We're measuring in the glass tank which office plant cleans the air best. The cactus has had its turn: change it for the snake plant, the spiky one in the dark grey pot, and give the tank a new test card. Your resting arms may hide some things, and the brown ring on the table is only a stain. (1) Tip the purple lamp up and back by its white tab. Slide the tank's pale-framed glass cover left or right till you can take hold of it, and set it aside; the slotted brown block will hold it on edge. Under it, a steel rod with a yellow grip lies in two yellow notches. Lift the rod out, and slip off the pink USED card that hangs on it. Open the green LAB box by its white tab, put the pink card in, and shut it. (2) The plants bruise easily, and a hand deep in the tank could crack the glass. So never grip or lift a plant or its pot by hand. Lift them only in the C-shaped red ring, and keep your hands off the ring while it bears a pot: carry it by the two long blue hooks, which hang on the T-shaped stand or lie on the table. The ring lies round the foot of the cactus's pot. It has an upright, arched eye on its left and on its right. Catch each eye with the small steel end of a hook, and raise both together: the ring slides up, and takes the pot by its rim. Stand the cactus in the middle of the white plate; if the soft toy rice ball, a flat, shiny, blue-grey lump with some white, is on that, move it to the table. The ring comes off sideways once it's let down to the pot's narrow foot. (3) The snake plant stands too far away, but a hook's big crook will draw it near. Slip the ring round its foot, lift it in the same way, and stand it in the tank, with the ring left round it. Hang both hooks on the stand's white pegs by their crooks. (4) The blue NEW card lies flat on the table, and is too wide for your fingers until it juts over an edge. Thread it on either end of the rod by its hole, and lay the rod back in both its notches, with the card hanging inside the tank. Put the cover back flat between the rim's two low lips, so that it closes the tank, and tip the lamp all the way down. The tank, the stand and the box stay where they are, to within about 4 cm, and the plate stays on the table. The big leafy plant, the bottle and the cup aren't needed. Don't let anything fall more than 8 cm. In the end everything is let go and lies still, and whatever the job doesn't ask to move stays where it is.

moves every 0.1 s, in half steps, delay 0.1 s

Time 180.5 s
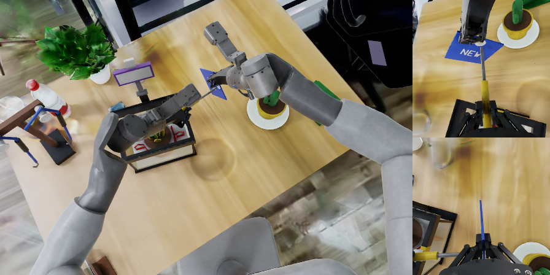C572 R505693363464581547581502559004e598642291 L487696339546569556558524422012e423667232

hold
hold
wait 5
R495500496
R491500493
R490500493
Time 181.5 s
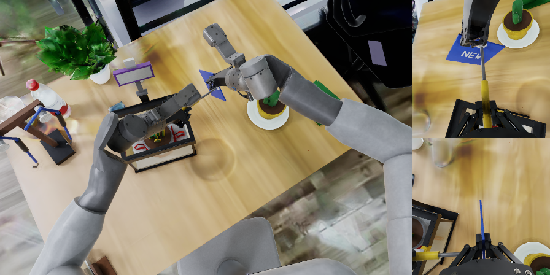C572 R504693363464581547580502559004e598641291 L487696339546569556558524422012e423667232

R488502490
R488502490
R488502490e497490503
R493502494e499490502
hold
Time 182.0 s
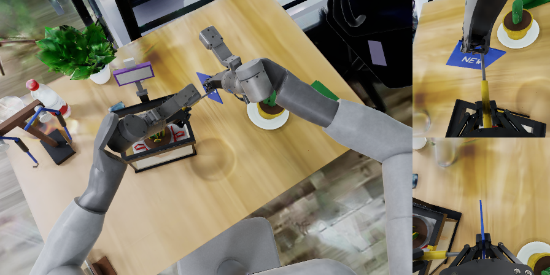C572 R502694361464581547580502559004e597640292 L487696339546569556558524422012e423667232

hold
hold
R490500493
R482500489
R479500486
R488502490
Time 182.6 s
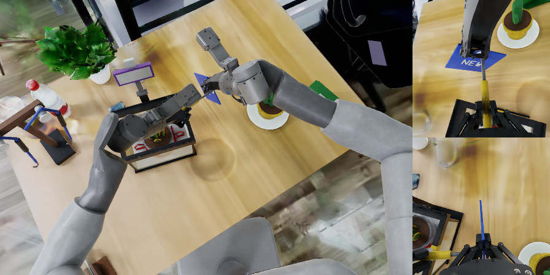C572 R500693360464581547580502559004e596640292 L487696339546569556558524422012e423667232

R490502491
R490502491
R486502490
R486502490
R486502490
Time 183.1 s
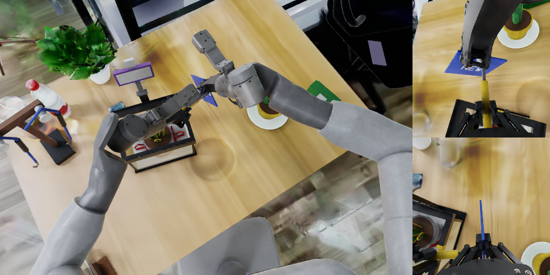C572 R498693358464581547580501559004e595640292 L487696339546569556558524422012e423667232

R490502493
R495502495
Re502492501
hold
hold
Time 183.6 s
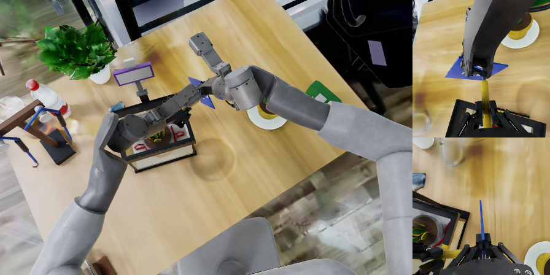C572 R496693357464581547580502560004e594640292 L487696339546569556558524422012e423667232

hold
hold
hold
R500500500500500500524
R500500500500500500524
R500500500500500500518
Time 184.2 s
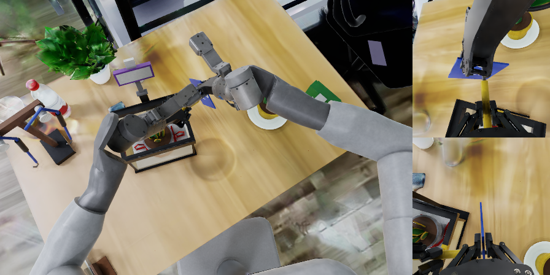C572 R496693357464581547580502560015e594639292 L487696339546569556558524422012e423667232

hold
hold
hold
hold
R512476487
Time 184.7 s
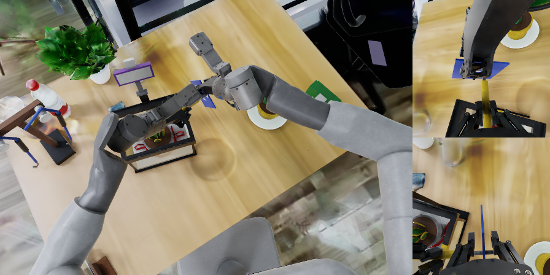C572 R496693357464581547580502560026e595639292 L487696339546569556558524422012e423667232

R524452474
R521450479
R531460486505490504500
R547464488509480507500
R561470499509478507500
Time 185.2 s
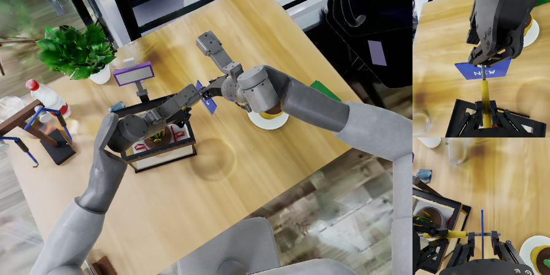C572 R502684352460579546577502564026e603637291 L487696339546569556558524422012e423667232

R554478499509478507500
R544488500507484504500 L496470499501502502490
R532494499503488503500 L492440498503504503490
R517498499501492502500e523480492 L491442502506502502490
R520498502502494501500e524476490 L486442498506502502490
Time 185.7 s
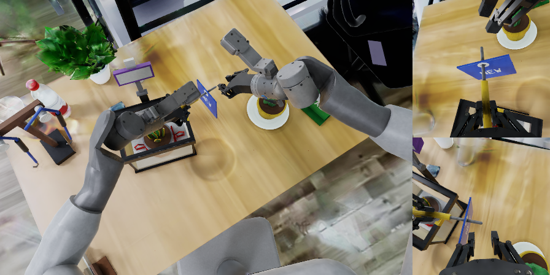C572 R512680351448574543566502575026e618635286 L486690339546568556557526422012e422665233

R523492500504492501500 L483436493506506502490
R518492503504494501500 L484444498508504502490
R520494502504492501500 L475466493511508505490
R523494500505490504500 L463478483515514506490
R530492504505490504500 L449486481516514509490
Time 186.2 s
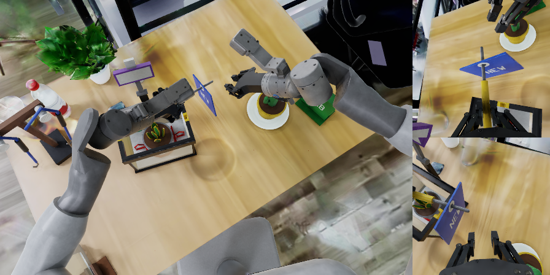C572 R516678351444573541560501580026e623631283 L483680337548566558552531421012e418660231

R529492502503488503500 L450498479514514508490
R518494503502494501500 L452502480514514508490
R509500505 L452504480514514508490
L456504481513514506490
L461502485511510505490
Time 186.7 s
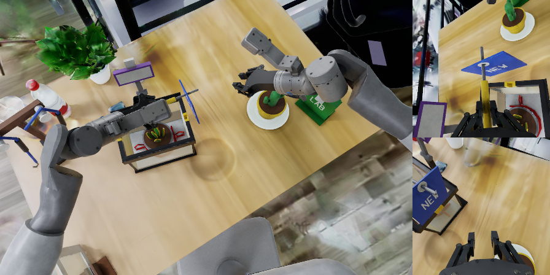C572 R521677351440570539555500584026e627630280 L470678332552560560536548420012e411656219

L468502489509508505490
L481502493505504504490
Re502488501 L483502495503502503490
Re502488501 L483500495506504502490
R501498502 L483500495506504502490
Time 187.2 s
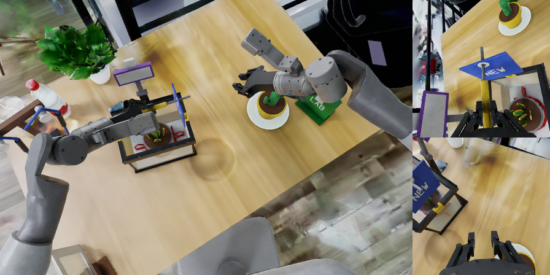C572 R521677351440571538555501584026e627629280 L465678329554558561529555422012e408654213

R501496502 L483502495503502503490
L485500496503502503490
L484498498504504501490
L484500498504504501490
L488500499
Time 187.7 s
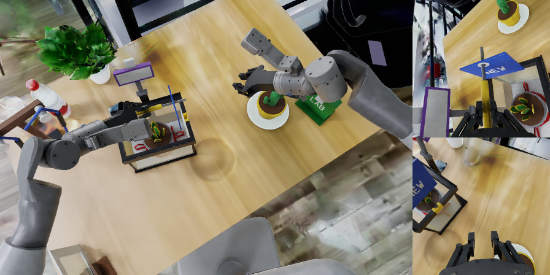C572 R521677351441570539555500584026e627628280 L462678328556556561525558423012e407653210

L494500498
hold
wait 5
L500526500496498499490
L502550501492498498490
L502568501487500496490
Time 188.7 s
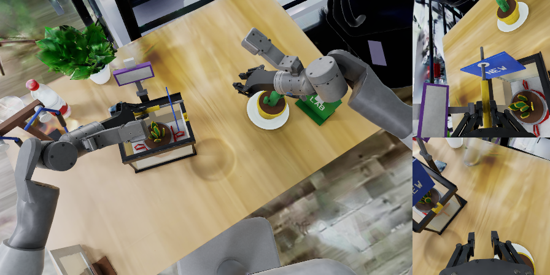C572 R521677351441570539555500584026e627628280 L460681328556557560526557422012e408653209

L502570501483500495490
L502566501483500495490
L502554501487500496490
L501542502488500497490
L502524501494500498490
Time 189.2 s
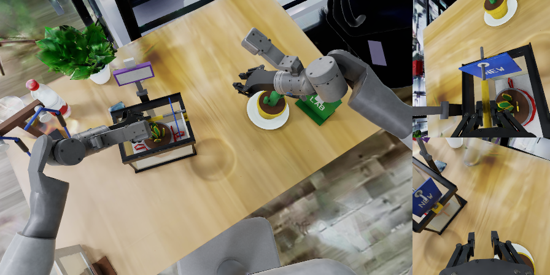C572 R521677351441570539555500584026e627628280 L461696328558562553528546415012e410658213

L501518502496500499490
L501520502494500498490
L502524501494500498490
L503516503
L501514502496500499490
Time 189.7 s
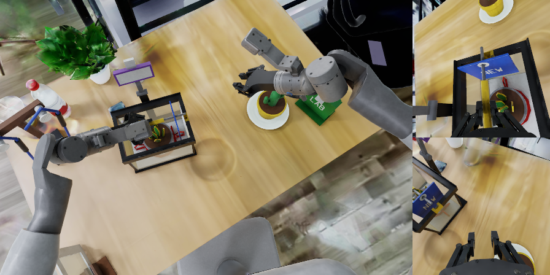C572 R521677351441570539555500584026e627628280 L461701328559564550529541413012e411659214

L502516501
L502514501496500499490
L504514501
L504510501496500499490
L501504502
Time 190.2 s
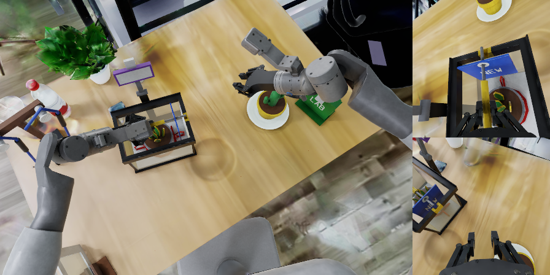C572 R521677351441570539555500584026e627628280 L461704328559565548529539412012e412660215

hold
hold
hold
hold
hold
hold
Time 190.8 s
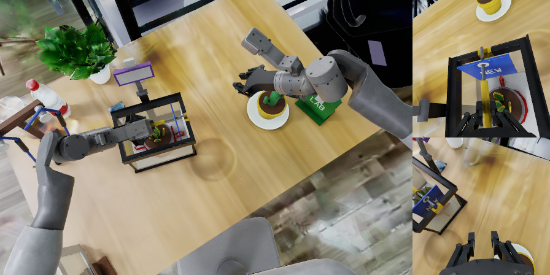C572 R521677351441570539555500584026e627628280 L461705328560565547529538412012e412661216

hold
L500510500
L499518502502500499490
L500516500
L501516498
L500514500
L500516500
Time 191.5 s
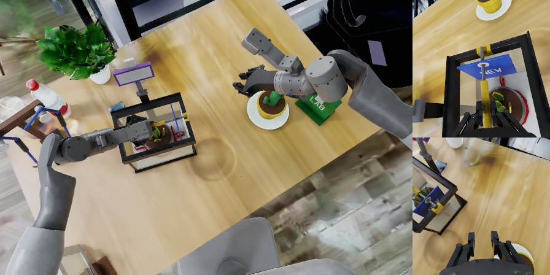C572 R521677351441570539555500584026e627628280 L461707328560564548529538412012e413661216

L501516498
L502516499
L502518499
L501512498
L501506498
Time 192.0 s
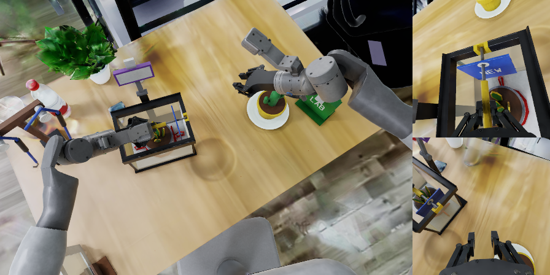C572 R521677351441570539555500584026e627628280 L461711328560564548529538412012e413662216

hold
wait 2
L500502500500500500517
L500502500500500500517
L500502500500500500514
hold
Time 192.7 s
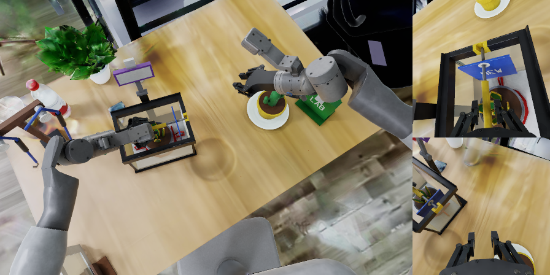C572 R521677351441570539555500584026e627628280 L461711328560564548529538412026e413662216

hold
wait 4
L486472490
L471444477
L464440481500490492500
L470452487501482484500
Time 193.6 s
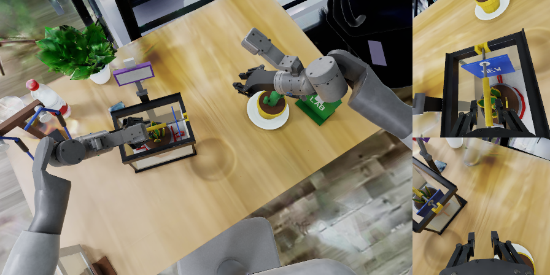C572 R521677351441570539555500584026e627628280 L458704326560563549531538413027e411660213

L477478491498476479500
L482492497498474477500
L488502499499472475500
L488500499497472474500
L488500497496474476500
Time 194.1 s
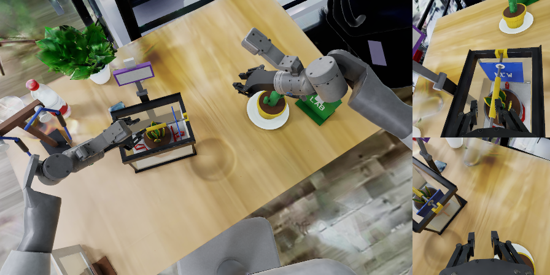C572 R521677351441570539555500584026e627628280 L453699325560550562557528423027e409659204

L488498499498472477500
L488500499499472475500
L488502497497474474500
L488500499497474474500
L490498499499472475500
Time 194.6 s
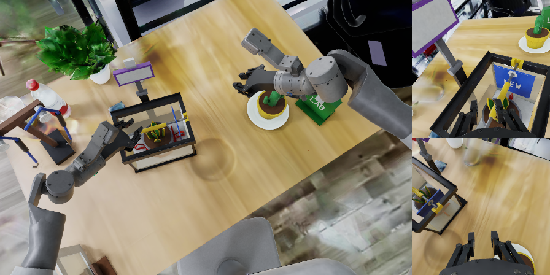C572 R521677351441570539555500584026e627628280 L450699326553538576579511440027e411661196

L492500500499472475500
L494500498499474475500e520530473
L494496500499474473500e524532474
L492496500498474472500
L486496492497472474500
